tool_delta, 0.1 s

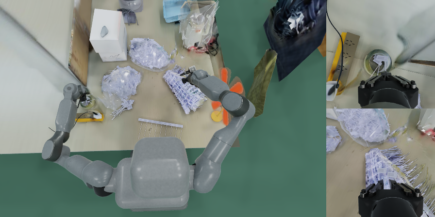R 165 1184 684, -21 87 45, 90 0 43, 19. L -575 1231 559, -18 95 27, -28 -32 91, 1. Camera 1346, 1 93 36, 100 -1 0

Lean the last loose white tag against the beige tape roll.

R500500500500500500501 L502500502500500499499
